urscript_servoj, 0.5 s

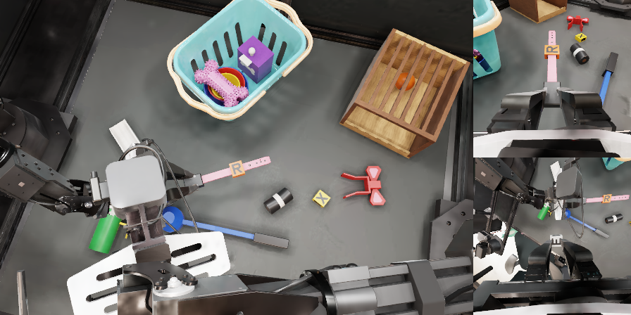R joints 19 32 -46 -16 86 78, -135 83 256, 13 38 -91, 52 -81 -26, 25. L joints -22 4 54 99 42 -138, 1 91 72, 41 -71 -58, -86 -50 1, 23. Camera -115 -29 700, 28 8 -96, 24 -97 -1
servoj([0.3394, 0.5544, -0.8017, -0.2793, 1.5022, 1.3686]) # right
rq_move(164) # right
servoj([-0.3769, 0.0671, 0.9501, 1.7346, 0.7248, -2.4028]) # left
rq_move(171) # left

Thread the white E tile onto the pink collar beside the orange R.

servoj([0.1059, 0.4519, -0.6899, -0.2625, 1.7560, 1.8673]) # right
rq_move(255) # right
rq_move(255) # left
